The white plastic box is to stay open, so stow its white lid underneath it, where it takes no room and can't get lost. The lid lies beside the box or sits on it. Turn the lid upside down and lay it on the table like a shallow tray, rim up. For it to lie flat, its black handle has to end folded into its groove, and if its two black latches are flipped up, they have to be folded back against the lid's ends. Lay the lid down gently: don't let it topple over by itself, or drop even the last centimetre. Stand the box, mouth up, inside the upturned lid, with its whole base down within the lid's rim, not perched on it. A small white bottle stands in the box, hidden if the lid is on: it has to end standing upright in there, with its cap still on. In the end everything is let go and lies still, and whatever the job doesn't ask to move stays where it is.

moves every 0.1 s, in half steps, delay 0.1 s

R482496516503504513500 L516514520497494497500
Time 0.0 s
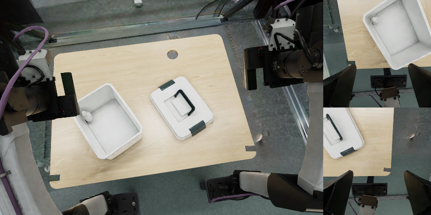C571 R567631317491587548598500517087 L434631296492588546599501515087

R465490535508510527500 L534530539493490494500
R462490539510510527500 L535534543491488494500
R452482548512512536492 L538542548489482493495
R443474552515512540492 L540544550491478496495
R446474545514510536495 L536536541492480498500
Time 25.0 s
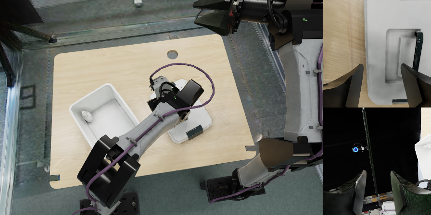C571 R519594344410518540516598491042 L505693316476586544585498552062

L502486509505502495500
L501492502
hold
L501504496
L502502499
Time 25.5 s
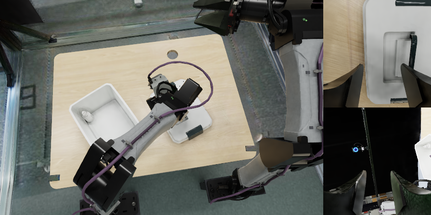C571 R519594344410518540516598491042 L505691317478585547586494551062

hold
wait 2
L505474505493500503460
L506446512488500507460
L525440526492500500460
L533464528493498496476
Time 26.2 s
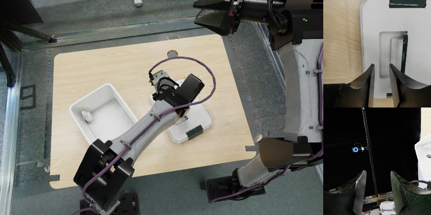C571 R519594344410518540516598491042 L507684320480585548586491551020

L539508517494500490484
L551528520498500483500
L556536523503498478500
L561540530508498475500
L546556525506496481500
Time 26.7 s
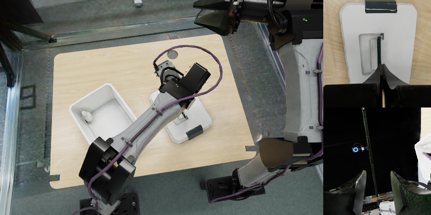C571 R519594344410518540516598491042 L514680325489585551585482549000

L529572515501496488500
L515566506499496494500
L506552501499496496500
L499540498499496496500
L495532495499496496500
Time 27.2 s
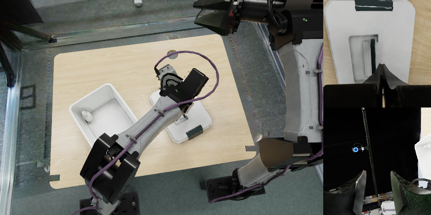C571 R519594344410518540516598491042 L516687326493585552584477549000

L491524494501496496500
L487516495501496496500
L484510496503496495500
L484506496503496495500
L484508496503496495500
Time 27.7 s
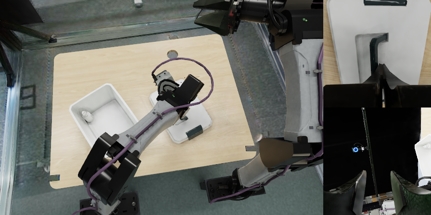C571 R519594344410518540516598491042 L514693323493586551584478549000

L486512497
L486514497
L486516497
L492508498
L496502501
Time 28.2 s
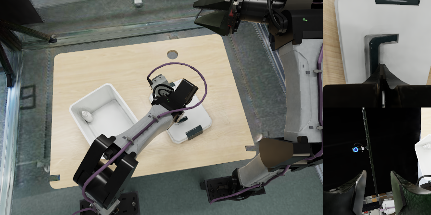C571 R519594344410518540516598491042 L511696321493586551583477550000

L501476504
L501454504502500500500
L496454501495500513500
L492456500488500526500
L486470497481500537500
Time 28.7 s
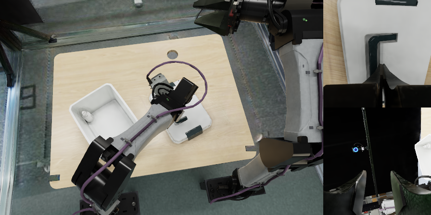C571 R519594344410518540516598491042 L511692322493586551583477551000

L473498485472498549500
L471526473471500545500
L470532469477500536500
L473524473486500524500
L483514486492500517500
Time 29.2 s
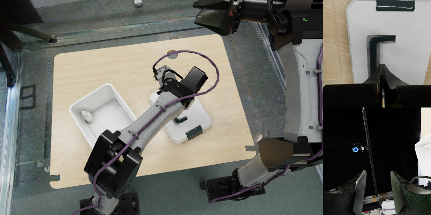C571 R519594344410518540516598491042 L510688322480588543585494552000

L490512491495500513500
L491512494495500513500
L495512497495500511500
L499510498498500508500
L499506498
